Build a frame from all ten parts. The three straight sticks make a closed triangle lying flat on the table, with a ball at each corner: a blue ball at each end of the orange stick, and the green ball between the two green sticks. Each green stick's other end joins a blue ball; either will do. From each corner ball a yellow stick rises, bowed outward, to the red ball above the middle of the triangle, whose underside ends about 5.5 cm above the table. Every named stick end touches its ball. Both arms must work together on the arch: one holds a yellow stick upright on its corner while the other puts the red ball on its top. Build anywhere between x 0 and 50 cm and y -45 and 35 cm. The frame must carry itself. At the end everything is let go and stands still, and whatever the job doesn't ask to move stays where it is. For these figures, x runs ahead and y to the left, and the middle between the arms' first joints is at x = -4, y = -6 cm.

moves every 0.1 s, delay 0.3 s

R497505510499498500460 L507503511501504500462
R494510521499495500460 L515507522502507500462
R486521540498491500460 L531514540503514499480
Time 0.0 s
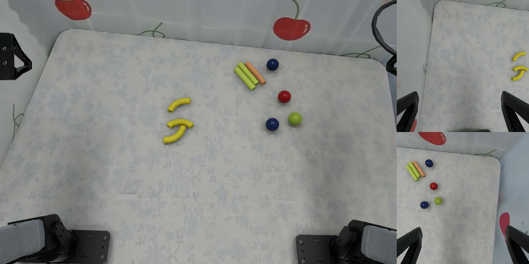C566 R591602323500588547600500501098 L415601323502588547600499498098

R481529554498488500463 L542520553504518499500
R474536560499486499472 L553523558505520499500
R471539561499485499490 L560523557507521498500
R466540557500485499500 L566522550508521497500
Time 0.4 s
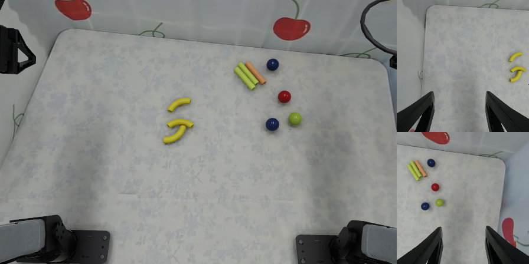C566 R588607331496590544600501508033 L423606332507588547599499486061

R464541555501485499500 L569521546509521496500
R460543551502485499500 L573522539508521496500
R458545547502485499500 L575524534508521495500
R455548541501486499500 L578526526507521495500
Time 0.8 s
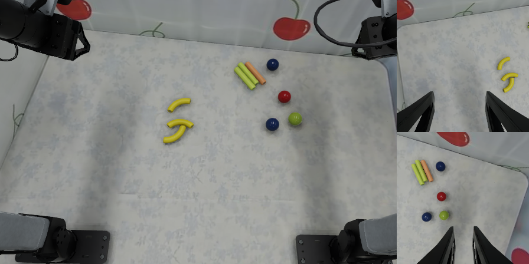C566 R577622348490592538597501523023 L443615348518587546593499464061

R453551538500486499500 L579527520507521495500
R452553532500486499500 L580527513507521495500
R452555528500486499500 L580527507507520494500
R455550522501487499500 L580528500506520494500
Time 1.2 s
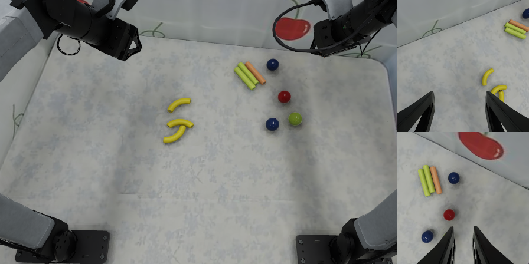C566 R563638361485593534593501538023 L467625355531584545583499444061

R458547518501488499500 L580528496506520494500
R467537512501491499500 L579530489506520494500
R475529509501493500500 L578531484505519494500
R487517506501496500500 L575531478504519494500
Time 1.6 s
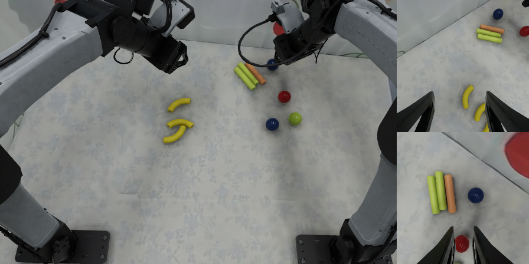C566 R548655367482594530586501550023 L492636355542581540569499428061

R495509504 L574530474504519493500
R498507501 L570531468504519493500
R498507499 L568532463504519493500
R499507498 L563530461504518493500
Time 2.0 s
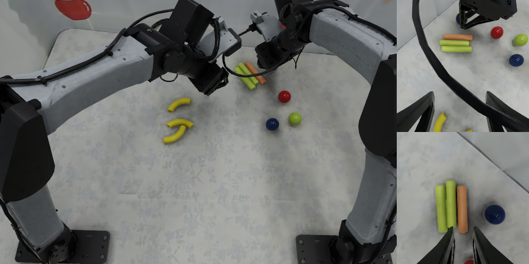C566 R542661369480593530584500554023 L516647347552579533554499416061

R499508498 L558528462503517493500
R499508498 L544521470503513494500
R499506498 L533515477502510495500
R499503498 L519507488501507496500
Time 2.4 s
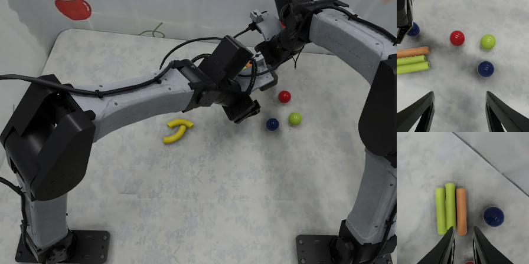C566 R542661370480593531584500555023 L534657335560576525539500408061

L510503496501504497500
L505502500500503497500
L503502500
L502504499
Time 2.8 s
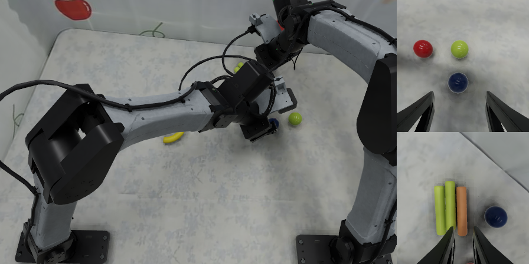C566 R542663369480594529583500555023 L544662327564574520530500405061

L501505499
L500505499
L500504500
L499502501
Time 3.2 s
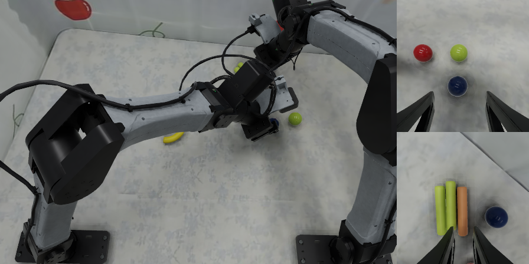C566 R542663369480594529583500555023 L545661327566572520528500404061

hold
hold
hold
hold
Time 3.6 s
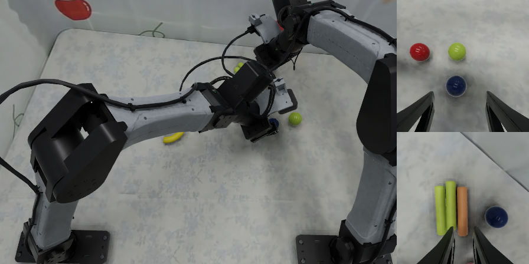C566 R542663369480594529583500555023 L544663327567572519527499404061

hold
R499510502 L506507504500499501500
R499521504 L513515508
R499529505 L515521510501498500500
R499535506 L516520511
R499531506 L512513508502498498500
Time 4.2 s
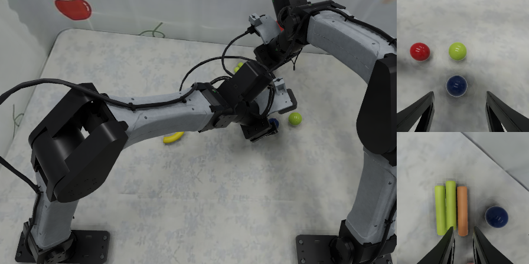C566 R542664369480594529583500555023 L545664328566573518527499404061

R498525508 L511507507503498497500
R498517508 L510502506503498497500
R498514508 L509500506503498497500
R499511506 L507499504502498498500
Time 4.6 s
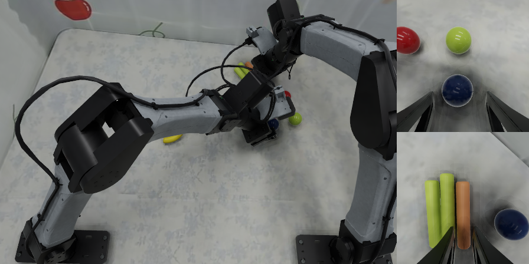C566 R542674369481594527583501555023 L547675329564575517527498404061

R499508505 L505499503502498499500
R499505504 L504497503
R500504503 L504496503
R500504503 L504497502
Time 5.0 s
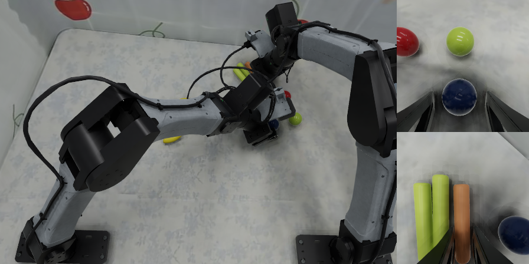C566 R542677370480594529583500555023 L548676330566573518527499404061

R500504503 L504497502
R500504502 L503497502
R500503501 L503497502
L503496501
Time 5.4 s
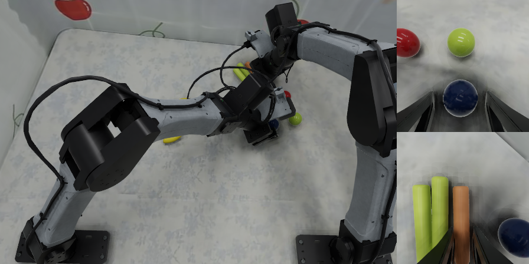C566 R542677370480594529583500555023 L548676330565573519528500404061

L503496501
L502497500
hold
hold
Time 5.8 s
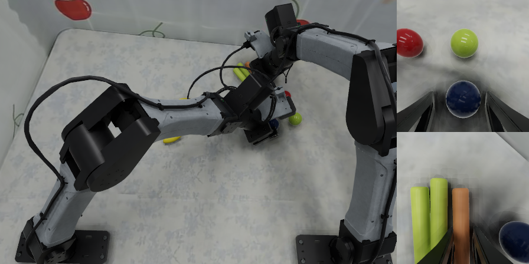C566 R542678371480593530583500555023 L548676331565573520529500404061

hold
R501501500499500500477 L500500500500500500460
R500501500499500500477 L500500500500500500460
R500501499499500499485 L500500500500500500460
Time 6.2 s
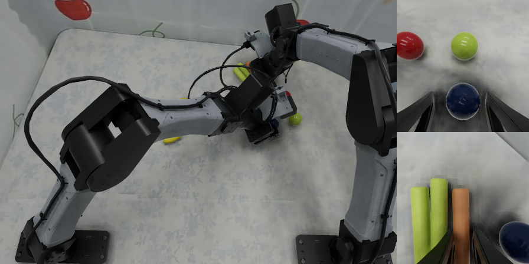C566 R542678371480593530583500556023 L548676331565573521530500405061

R500501499499500500485 L500500500500500500467
R501501500499500499485 L500500500500500500467
L500500500500500500467
hold
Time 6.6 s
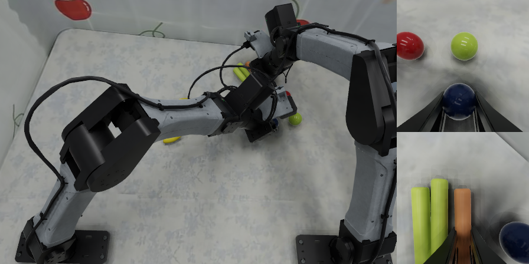C566 R542678371480593530583500556016 L548676331565573521530500405034

hold
R501501498
R501501498
R501475503503500501490 L502470501502500497490
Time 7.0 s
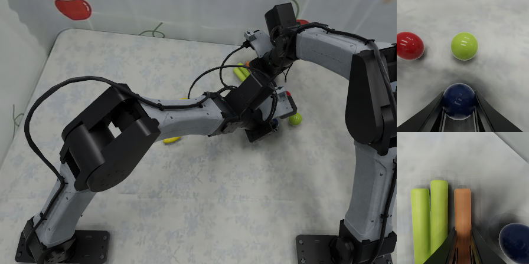C566 R541678371480593529583500556016 L548676331565573521530500405034

R500449507506500501490 L504439503504500494490
R496437497508491501490 L491425500503500492490
R491429489511482500490 L478413497502500490490
R487438477514470500490 L458432489498501489490
R483455469515461500490 L440464483494501491490
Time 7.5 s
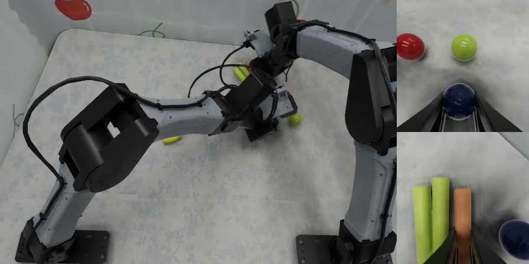C566 R542674370480594528582501557016 L548670331566572521530501405034

R480475461515456499490 L431494477490501493490
R478482463517453499490 L433504472490502492490
R477479467521452500490 L439499465491503489490
R477473470525452502490 L443492462493504486490
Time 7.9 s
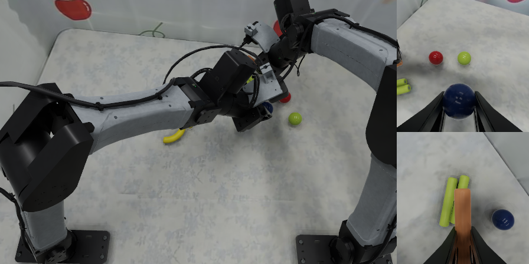C566 R540663361473592528561494579016 L533655328572567521531496405034

R477472470527452503490 L451494462494504486490
R478474469528452504490 L457501463494504487490
R478477468529452504490 L474513474495504490490
R479480466529453504490 L488520484496504493490
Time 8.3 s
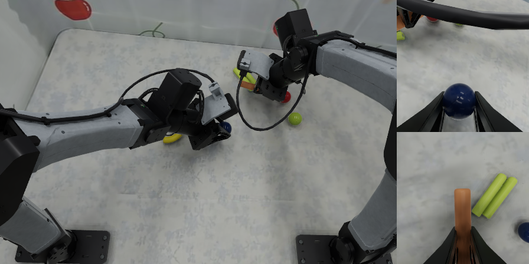C566 R536664347463590523521484596016 L511660317575565514532483407034

R480482465529455505490 L502518496499503494490
R482484466528456505490 L507520501499503495490
R482494471524463505490 L507518501500502496490
R481503476520470505490 L507514499500502496490
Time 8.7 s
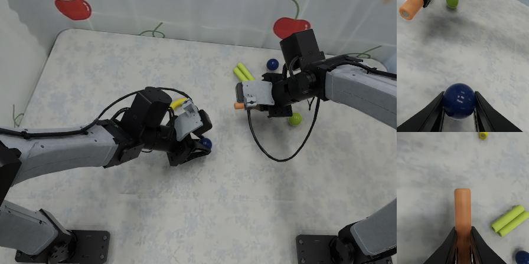C566 R533664335452585521478466591016 L505666311578561510530477407034

R480510482515480505490 L507504496501503496490
R480512488512488506490 L506499492500504497490
R480508495510493506490 L504497491500504497490
R482507498508496506490 L502498492499503498490
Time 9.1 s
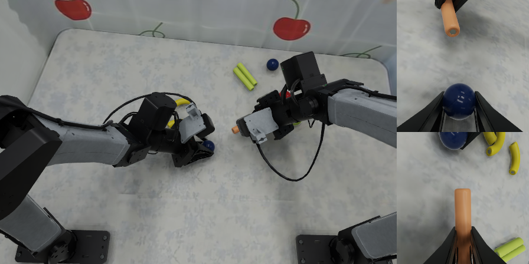C566 R530669324446583515452454575016 L506673313579561510530476407034

R483501499506497505490 L501498493499503498490
R485495499505497505490 L500499493499502498490
R489492501504498504490 L500499493499502498490
R493492501503500504490 L500499493499502499490
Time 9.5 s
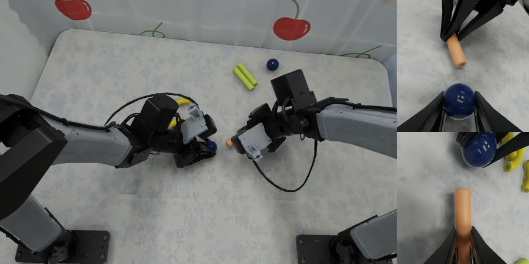C566 R526674321443581516448450569016 L508672312580560509528477407034

R495493501502500504490 L498501493
R495493501502500504490 L498501494
R495493500502500503490 L498500496
R495493500502500503490 L499499498
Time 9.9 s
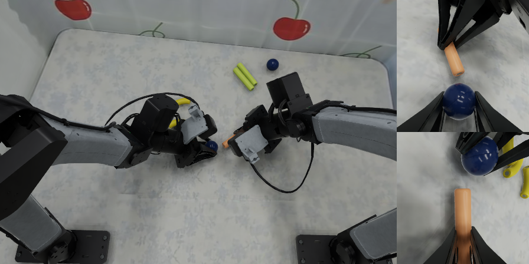C566 R525674321442580516447448567016 L508672311580559508527476407034

R496493499501500503490
R497494500501501503490
R497493500
R498494501 L500498500
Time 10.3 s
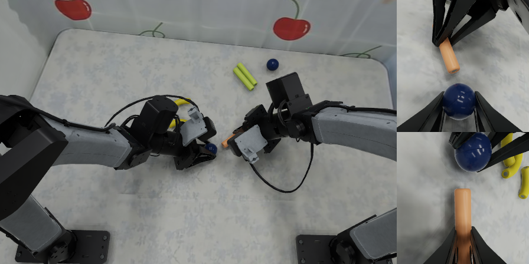C566 R524674321442580517447448567016 L508673310580559507526475407034

R498495501
R499498501
hold
hold
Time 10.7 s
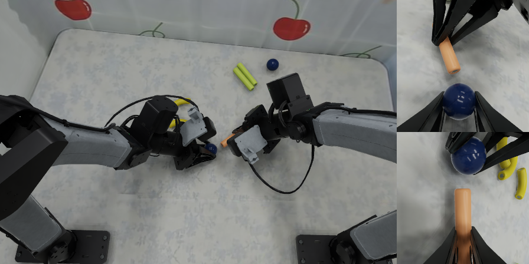C566 R523672321440578518449446567016 L508672310580559507526475407034

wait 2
R498500497500498500490 L502500498500501500490
R495500495 L504500494500502500490
R495500496 L504500495
R498500497 L502500497
hold
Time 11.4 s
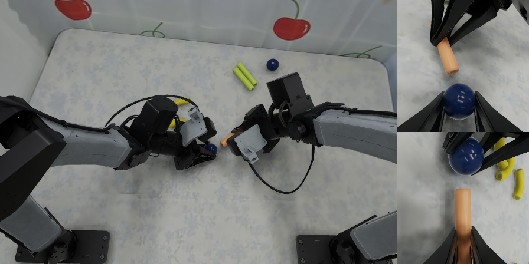C566 R523672321440578517449446567016 L508672310580559506526475407034

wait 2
R498500498500498500490 L500500500
R495500495 L501500499
R495500496
R497500497
L501499501
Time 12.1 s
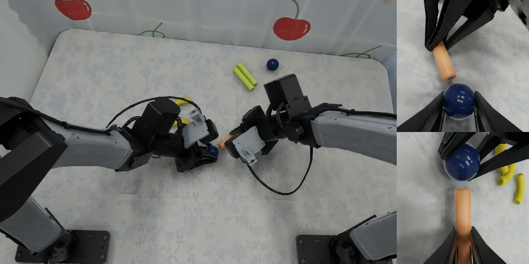C566 R522672320440578516448446566016 L509672309580559505524475406034

L501499501
L501499501
L501499501
L501499501
L501499501
L501499501
L501499501
L501499502
L501499502
L501499502
L501499502
L501499502
L501499502
L501499502
L501499502
L501499502
L501499502
L501499501
L501499501
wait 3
R497500497500498500490 L501499500500501499490
R494500495500497500490
R494500495
R496500496
R498500497
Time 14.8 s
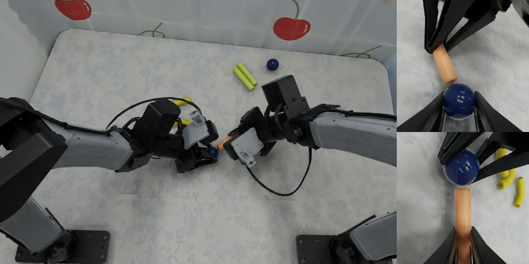C566 R521672319439578516447446565016 L509672308580559505525475406034

R498500497
R500500500499499500490
R503500502499500500490 L501499500
R503500502
R502500502
R502500502
R502500502
R503500502
R502500502
R502500502
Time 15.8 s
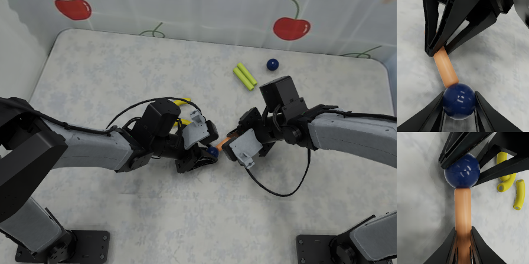C566 R520672318440578515446446564016 L509672308580559505524475406034

R501500502
R501500502
hold
hold
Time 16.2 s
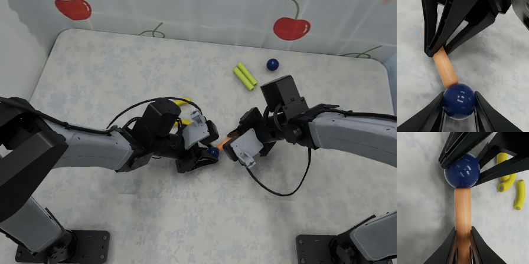C566 R520672318439578515446446564016 L509672308581559505523475406034

hold
L499501500500500501529
L499501500500500501529
L499501500500500501526
L495506497498499503500
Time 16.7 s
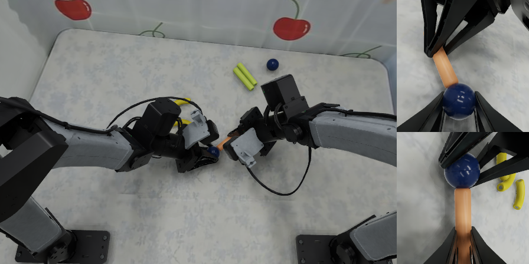C566 R520672319439578515446446564016 L509672308581558505523475406035

L493509496497499504500
L493509496497499504500
L494509496497499504500
L495508497498499503500
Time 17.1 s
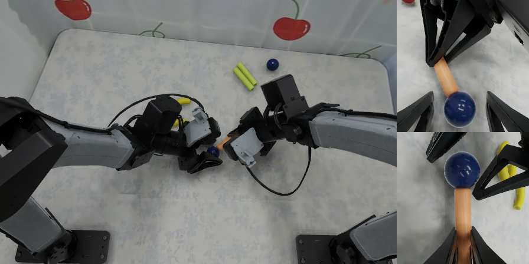C566 R520672319439578514446446564016 L511670309583556505521477405062

L495506498
L492499499
L489492500501499501500
L489476503503499498500
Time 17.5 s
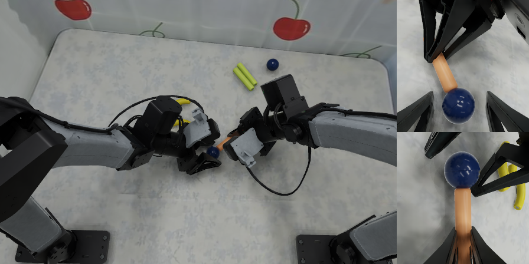C566 R520672319439578514446446565016 L510671308582558504522475406062

L491460506506499495500
R500502501 L486451505506500495500
R500504501 L480450501504501497500
R500504500 L467460497500502500500
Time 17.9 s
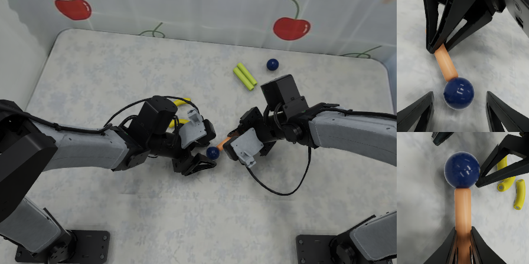C566 R520672319439578514446446564016 L507667309581558506524476406062

R501502500 L459469495498502501500
L462484492495503502500
R501502499 L470495488493504503500
R501502498 L486499487494505502500
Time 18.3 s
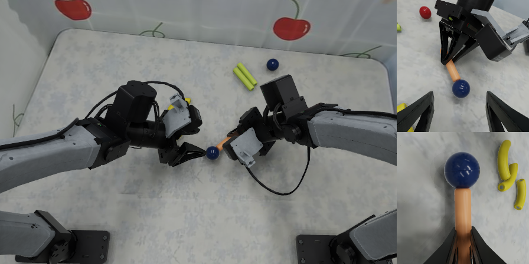C566 R520673319439578515446446564016 L497654311582556511526480406062

R501502499 L495497490496505500500
R502502498 L501492495500504498500
R502502498 L503489499501503497500
R501502498 L503488501502502497500
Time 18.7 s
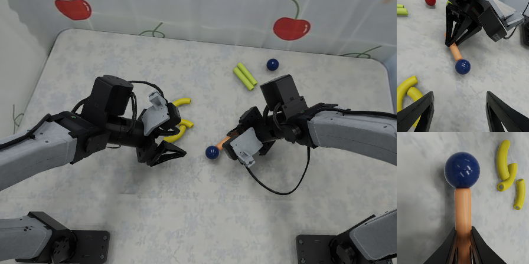C566 R520673319439578515446445564016 L489655309579560506526475407062

R501502498 L504488502502501496500
R501502498 L504488502502501497500
R502502498 L503491502502501497500
L502494503
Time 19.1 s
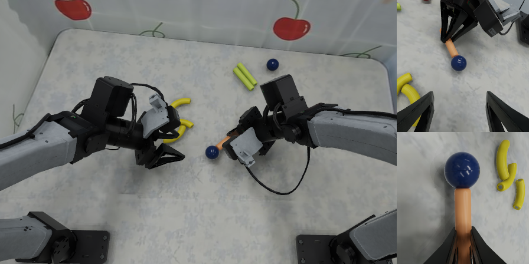C566 R520673319439578515446445564016 L489655307579561504524474407062

L501498501
hold
hold
hold
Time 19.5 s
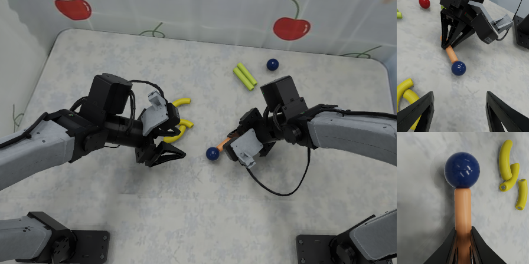C566 R520673319439578514446446564016 L489653308581559504523475406062

R500499501500501500540 L500500501500500500480
R500499501500501500540 L500500501500500500480
R500499501500501500535 L500500501500500500489
R500499501501500500507
